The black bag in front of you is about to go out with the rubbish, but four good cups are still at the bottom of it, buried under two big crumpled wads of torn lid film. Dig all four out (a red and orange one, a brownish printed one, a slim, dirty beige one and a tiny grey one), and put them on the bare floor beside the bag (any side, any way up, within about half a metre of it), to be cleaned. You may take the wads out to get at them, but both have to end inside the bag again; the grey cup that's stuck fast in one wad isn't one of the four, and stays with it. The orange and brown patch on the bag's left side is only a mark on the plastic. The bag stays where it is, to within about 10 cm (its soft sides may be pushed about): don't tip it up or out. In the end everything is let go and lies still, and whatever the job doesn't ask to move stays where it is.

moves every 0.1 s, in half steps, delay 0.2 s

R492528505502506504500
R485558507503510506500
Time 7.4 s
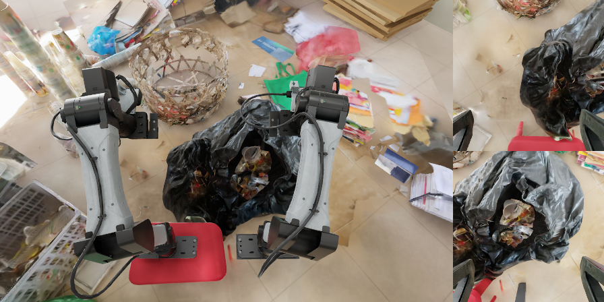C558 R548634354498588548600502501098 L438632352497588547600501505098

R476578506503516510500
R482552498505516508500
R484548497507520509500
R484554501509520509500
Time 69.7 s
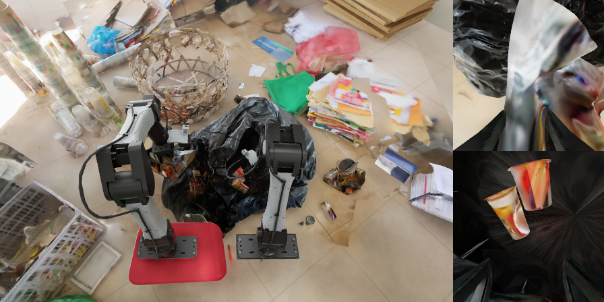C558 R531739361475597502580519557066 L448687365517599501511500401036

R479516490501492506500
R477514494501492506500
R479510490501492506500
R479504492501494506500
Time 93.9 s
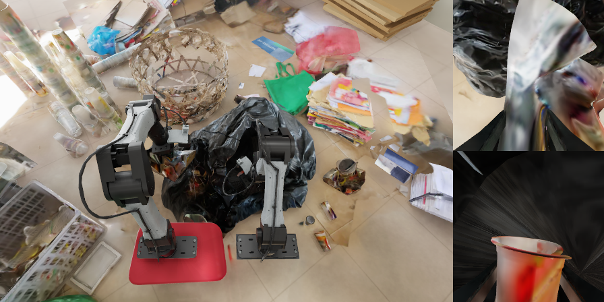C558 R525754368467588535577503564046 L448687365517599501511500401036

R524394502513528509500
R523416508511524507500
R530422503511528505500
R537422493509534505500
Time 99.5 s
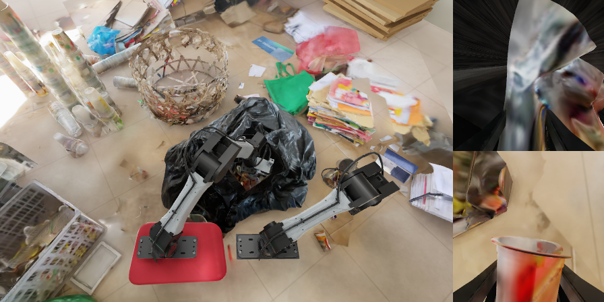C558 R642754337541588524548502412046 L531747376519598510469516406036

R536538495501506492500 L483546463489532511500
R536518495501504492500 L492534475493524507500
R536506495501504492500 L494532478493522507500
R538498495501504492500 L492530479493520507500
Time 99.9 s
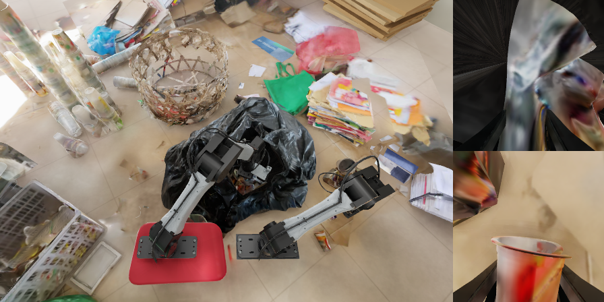C558 R641763336540588524547502412046 L529752372515599503457509410036

R538496497501504492500 L492532479493518507500
R536498495501504492500 L492530479492516505500
R534498495501504492500 L494528480492514505500
R533498493501504492500 L494526480494514505500
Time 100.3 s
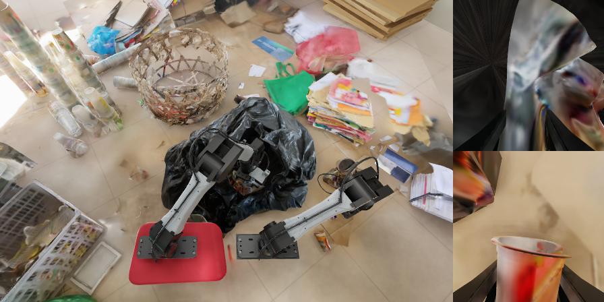C558 R642765337540588524547502412046 L527754369511599499449505414036

R533498493501504492500 L494528480494514505500
R534498495501504492500 L492528481492512505500
R534494495501504494500 L494526480492510505500
R532494493499504494534 L499522486496508502525
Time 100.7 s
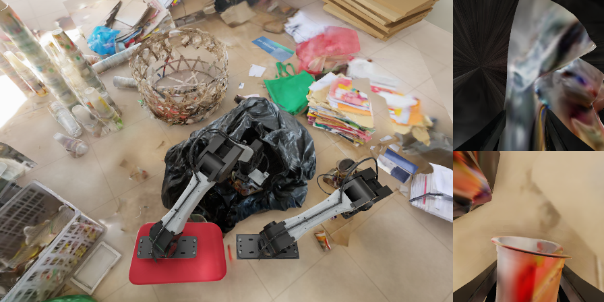C558 R642767337541588524547502412046 L525756367509600496444502417036

R532492493499504494534 L501518490496506502525
R527494491499504494517 L501518490496504502514
R527492491499504494500 L501518490
R527492491499504494500 L501518490
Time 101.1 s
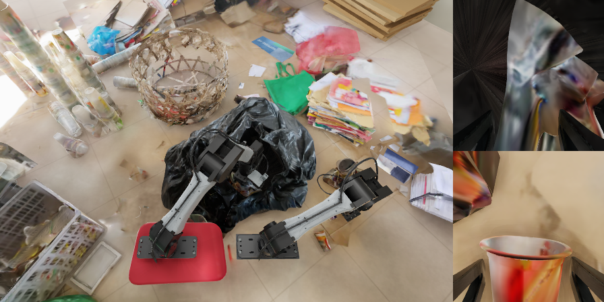C558 R642767337541588524547502412079 L525757367508600495443501418060

R526492494 L501516490
R516494495 L501508494
R506498497
hold
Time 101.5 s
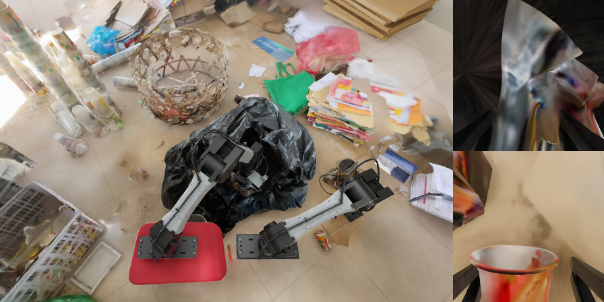C558 R646766336544587524546501411079 L525759366507600494442499419060

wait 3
R487462493 L498460502
R473424486 L494422505
R477378488 L497382512504498498500
R506334503503500494500 L497350516506494495500
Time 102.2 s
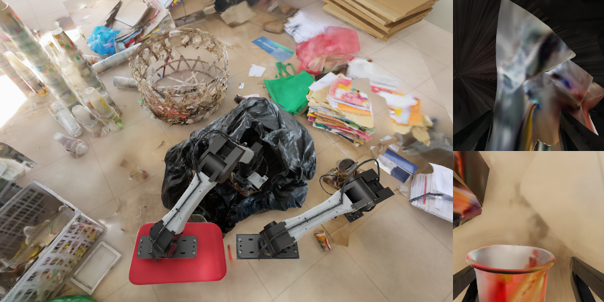C558 R642765334541588522545501411079 L524758364505599491442496419060

R527360512507500487500 L502384522509494493500
R518370526509496489500 L501380516509486493500
R491382533506494497500 L494372503504478498500
R483394554508490499514 L492366501504474498500
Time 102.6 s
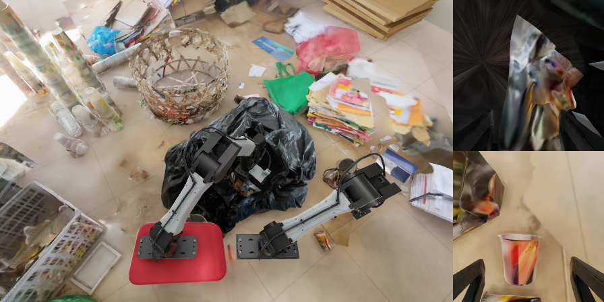C558 R644747335544587523545501411079 L525742366506599492442497419060

R493400579515486493514 L501364514509472493500
R487418596518484494506 L501374514509472493500
R489438577516488497500 L501404512507478493500
R497444575516490495500 L496404518509478491500
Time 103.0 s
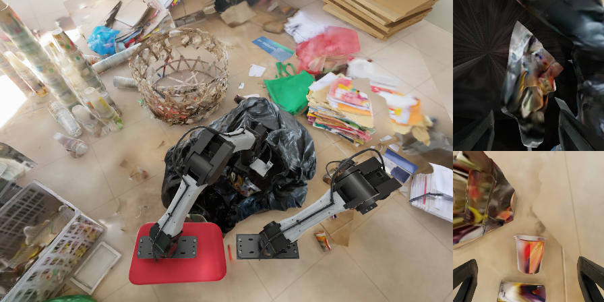C558 R642735340542587525549502413092 L523725364505599491449495414060

R503448576517492492500 L486396517509476489500
R500454582518492494500 L480380518509474487500
R496462571516492497500 L482398520509478487500
R496472565514494497505 L466410519509476485500
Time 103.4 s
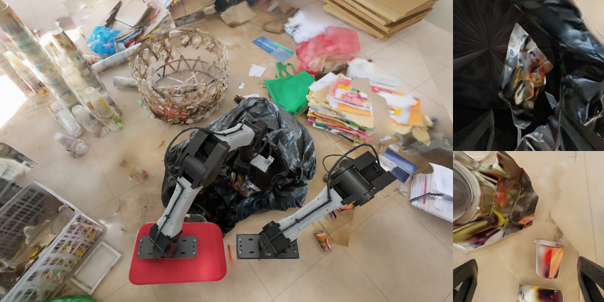C558 R640733348541586530553504415092 L522715362506599491456494410060

R493482559512494499505 L449422515505476484500
R492490565512492501500 L430418506502474482500
R489496553510494501500 L442432503503480484500
R486502547510494503500 L440444500500482482500
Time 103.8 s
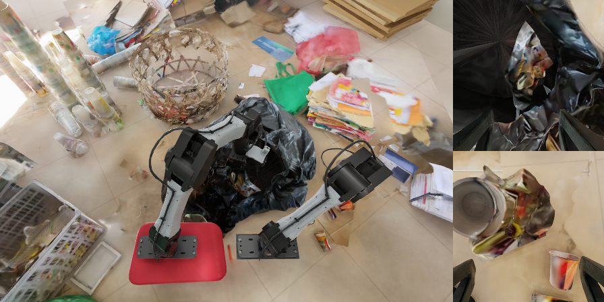C558 R641730356542584534556506417097 L517704365513599493465498406060

R488506545510494501500 L429458496498484480500
R489506551510494501500 L417458496498484478500
R488502545508494501500 L434460500500488482500
R488500543508494501500 L440458500504490480500
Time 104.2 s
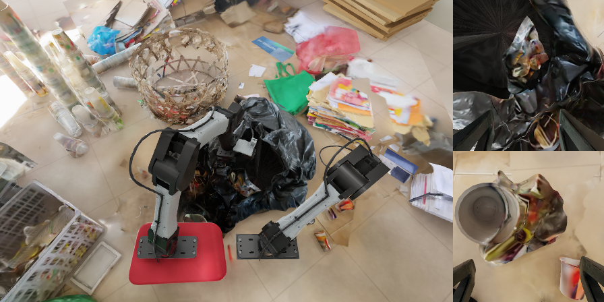C558 R640732360542583537557507418097 L506698365521597492476498403060

R492498541510496501500 L433462496502490480500
R492500543510496501500 L421460495502490476500
R490498539508496503500 L436464500504492482500
R489498535508496503500 L437464496504492480500
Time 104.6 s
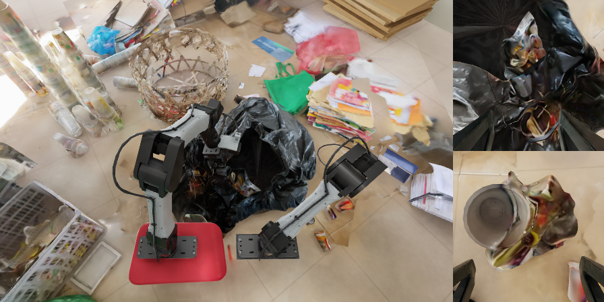C558 R640734364541583538559508419097 L494694366530595493483498401060

R489496535508496501500 L433464492502492480500
R489498533508496501500 L425462491500490478500
R489498531508496501500 L439466496504492482500
R491494529508496501500 L453468494506496481500
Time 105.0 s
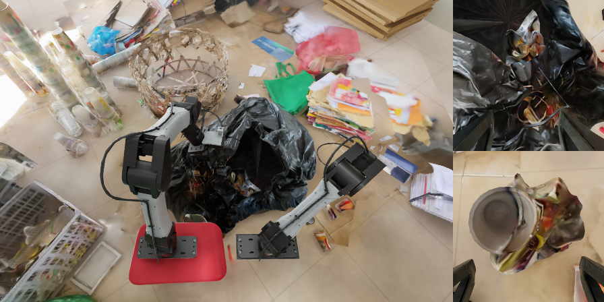C558 R639735366541582539559509420097 L480691367540591494491497400060

R490492527506496501500 L457468494507496483500
R492492527506496501500 L461468494507496485500
R492492525506496501500 L464470497507494487500
R490494523506496503500 L472470499507496489500
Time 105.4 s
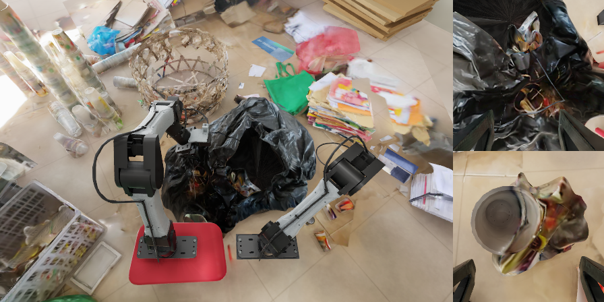C558 R639735367541582540559509420097 L474689367546588494494496400060

R488496521506496503500 L476470500507496491500
R490496519506496501500 L478472504509496493500
R493498513 L478472506509496493500
R497498506 L478472506509496493500
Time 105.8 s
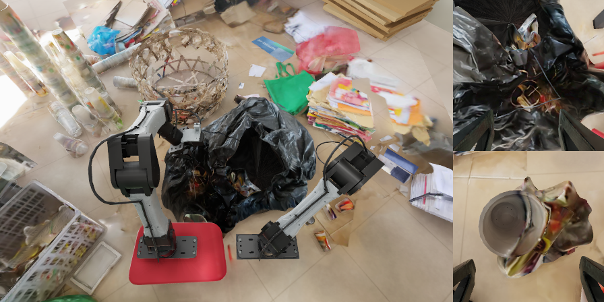C558 R639734369540582541560510421097 L469688366551586494496495400060

L478472506509496493500
L483476508510496495500
L489478507508498497500
L493480507508498497500
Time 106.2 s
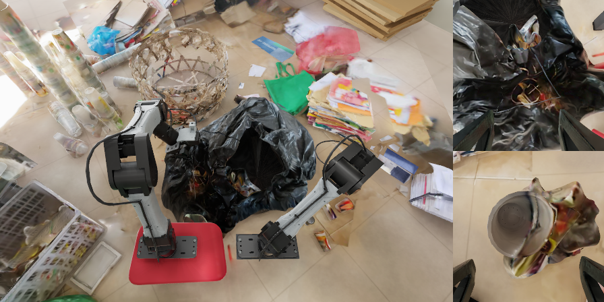C558 R638734370540581543561512422097 L466687366553585495497496400060

L494482505508498497500
L494484505506498499500
L492484505506496499500
L494484505506498499500
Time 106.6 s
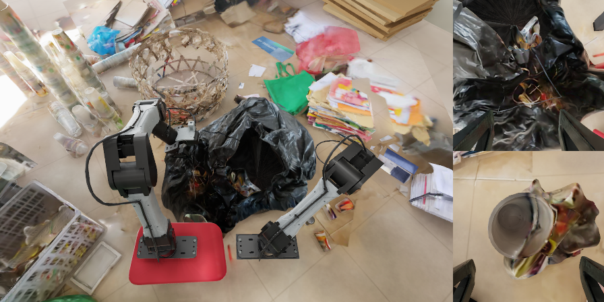C558 R638734370540581543561512422097 L466687366554584495497496400060

L496484502506498499500
L498486502
L500488502
L500496500
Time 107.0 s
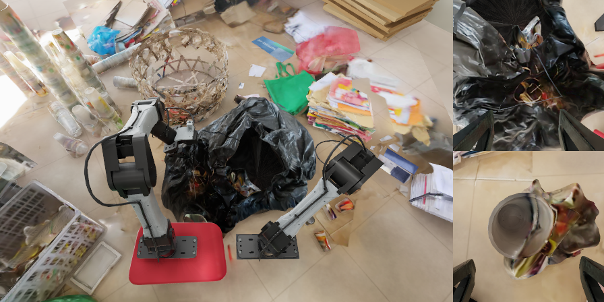C558 R638734370540581543561512422097 L465686367554584497498498400060

R498504498
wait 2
R507528513498496502500
R517548527496494502500
R519544528496492502500
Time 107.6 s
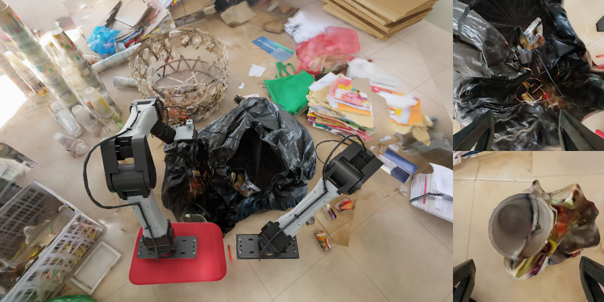C558 R638734370540581543561512422097 L465684367554584498498499400060

R519534528498492502500
R523520532502492498500
R525518534502492498500
R516518525500494498500
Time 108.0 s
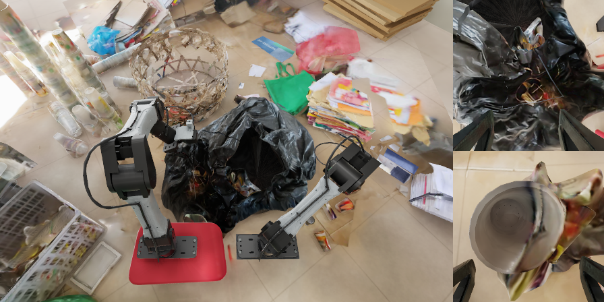C558 R640743373537583542562512422097 L465684367554584498498499400060

R514516521
R514512519
R516508519
R514508517
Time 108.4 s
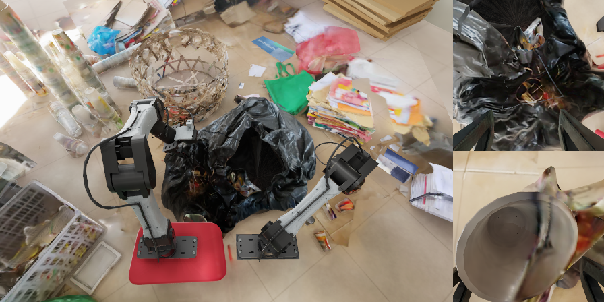C558 R642748376537582543563512423097 L465684367554584498498499400060

R513508515
R513508515
R511508513
R511502511500496498495
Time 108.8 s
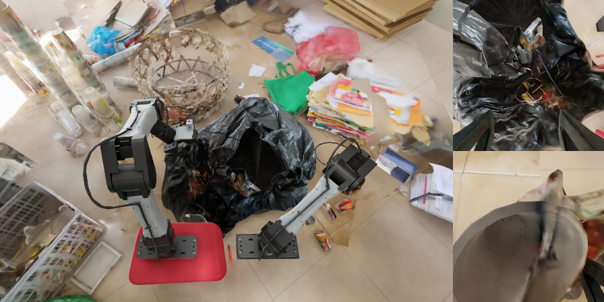C558 R643749378537582543563512423097 L465684367554584498498499400060

R507500509500496498495
R505502508498496500490
R505500508500496500490
R505500508500496500490
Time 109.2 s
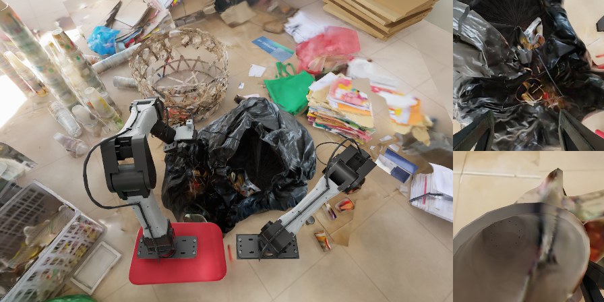C558 R644750378537582543563512423091 L465684367554584498498499400060

R505500506500496500490
R503500506500496500490
R502500504500498500490
R502500502500498500490
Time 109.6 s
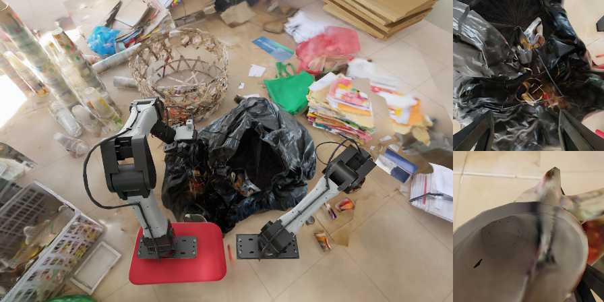C558 R644750379537582544564512424079 L465684367554584498498499400060

R500500500500500500490
R500500500500500500495
R500500498500500500495
R500500498500500500495
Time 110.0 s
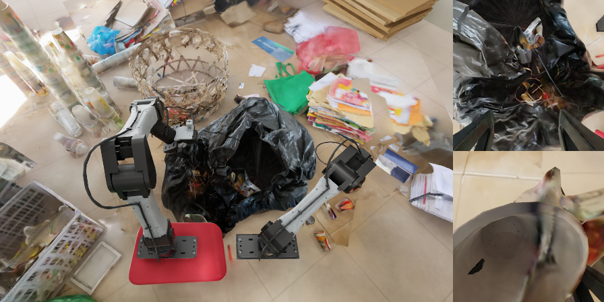C558 R645750379536582544564512424077 L465685367554584498498499400060

R500500498500500500505
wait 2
R500452500
R500404500
R502356500
R511316507505502491500
R522338516511502487500
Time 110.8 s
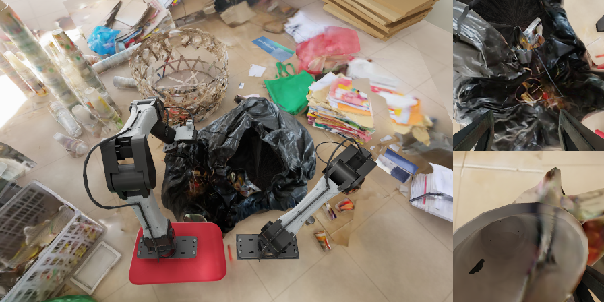C558 R642748378532585541564512424077 L465685367554584498498499400060

R503342508511502487500
R473356488505500493500
R439360469
R429350470509500491500
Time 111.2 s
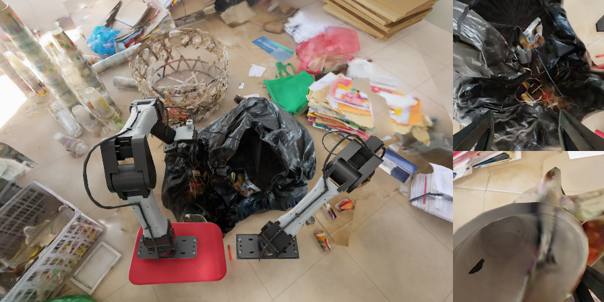C558 R641726377533585542564512424077 L465685367554584498498499400060

R427368471511502489500
R429396470509504491500
R433420468507506493500
R455440474508506495500
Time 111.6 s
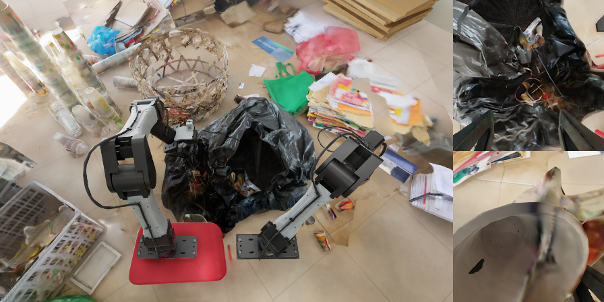C558 R629709372533583544566513426077 L465685367554584498498499400060

R457434474507506493500
R453428470509508491500
R441422467509506491500
R456430478509506491500
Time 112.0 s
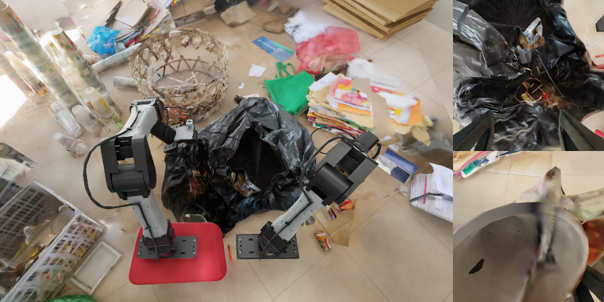C558 R619705367532584545566514426077 L465685367554584498498499400060

R455436474507508493500
R447444465506508495500
R434442458504508496500
R453446468505508493500
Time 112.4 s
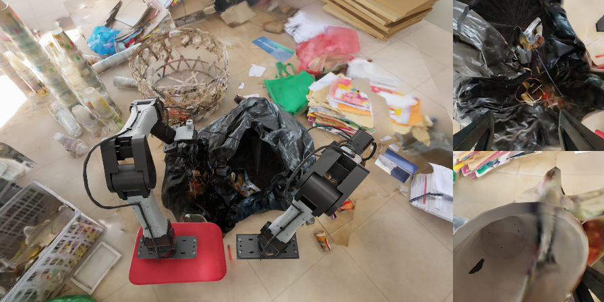C558 R611697364533582548567515427077 L465685367554584498498499400060

R451450472505508493500
R441458469505510493500
R424458465504510496500
R447460473506510495500
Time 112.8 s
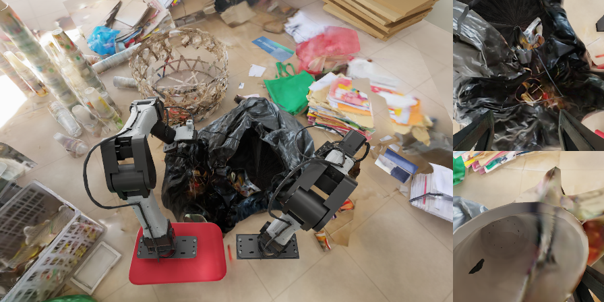C558 R600691360533581549568516428077 L465685367554584498498499400060

R450466477507512493500
R440474477506512495500
R421476475506510495500
R448476479506512495500
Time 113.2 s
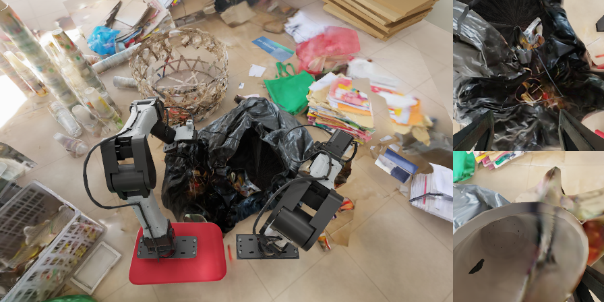C558 R590687358533580550568517429077 L465685367554584498498499400060

R450480480508514495500
R442488483506514495500
R426492485506512495500
R450490484508514495500
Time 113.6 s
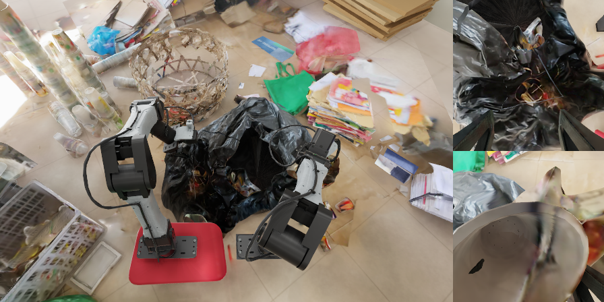C558 R578684357532579552569518430077 L465685367554584498498499400060

R454490484508518495500
R448492483507518493500
R432492486507516493500
R458492484508518495500
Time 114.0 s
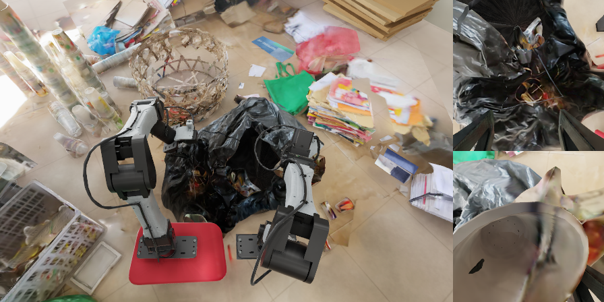C558 R563684358531578554571519432077 L465685367554584498498499400060

R463492487510520495500
R457494490511520493500
R439496492511516493500
R465496487510518495500
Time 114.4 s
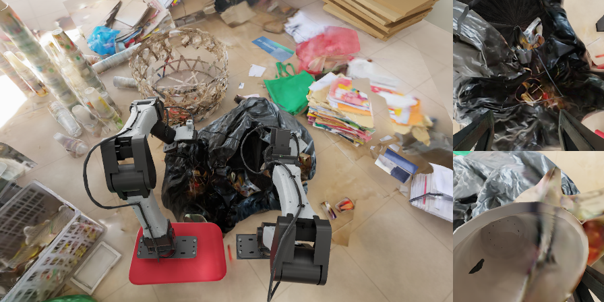C558 R550684359531577556572519433077 L465685367554584498498499400060

R474512498512520495500
R473524513514520495500
R460534522516516495500
R470542525516516495500
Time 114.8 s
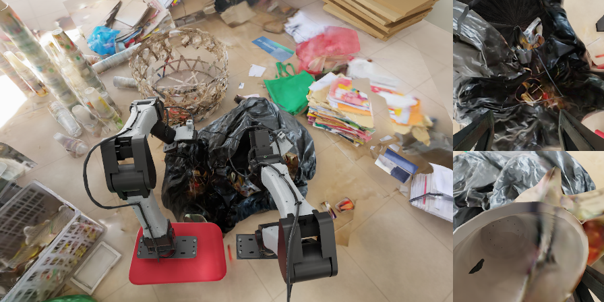C558 R539686361532575558572521434077 L465685367554584498498499400060

R479546532518516494500
R489548529517514492500
R497554530519512492500
R505556532524510494500
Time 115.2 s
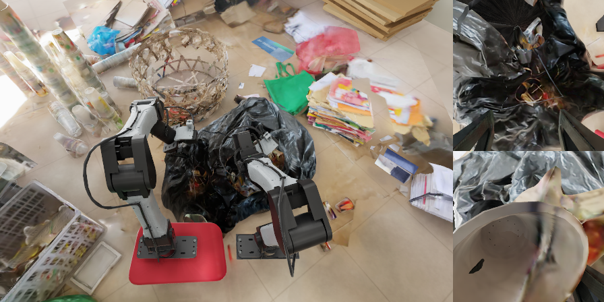C558 R531693368532571563571526435077 L465685367554584498498499400060

R514548519517510492500
R516552517515508491500
R515552529521506492500
R518544518515506491500
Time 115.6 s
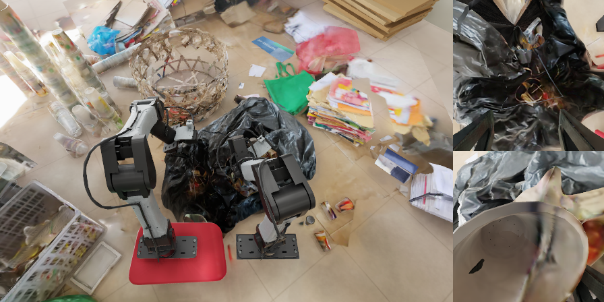C558 R528703377531562572569537438077 L465685367554584498498499400060

R525556508507506491500
R524558518510508495500
R521546512508508497500
R523548512502510500500
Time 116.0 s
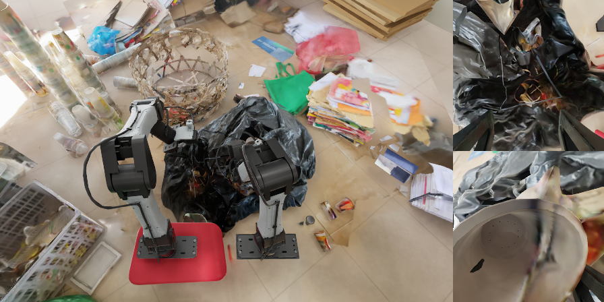C558 R528711382531555578570541442077 L465685367554584498498499400060

R526542526505512506500
R529558531503514510500
R529564529503516512500
R525564530501516512500
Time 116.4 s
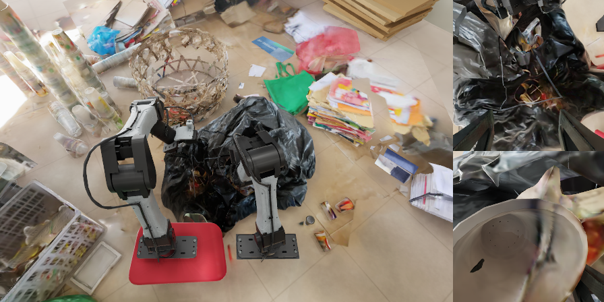C558 R530725384533557576568541440077 L465685367554584498498499400060

R521560530499516512500
R518532524503514510500
R510526521488506503500
R506528520478500498500
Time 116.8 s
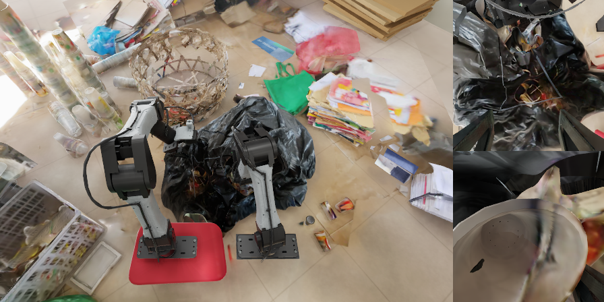C558 R532737388533561572564542435077 L465685367554584498498499400060

R506516522484498497500
R504512522484496495500
R505516516479494494500
R504514518479494494500
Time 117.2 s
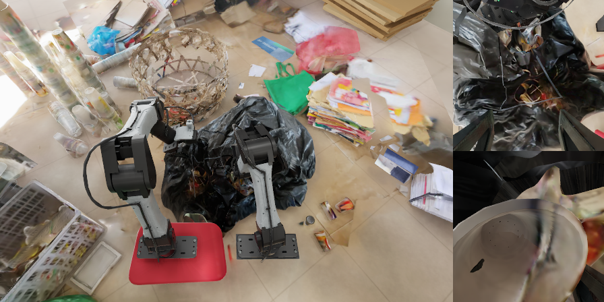C558 R531742390532570564565533432077 L465685367554584498498499400060

R508504517489496495500
R509502515491498495500
R511504511489498493500
R509506511487498493500
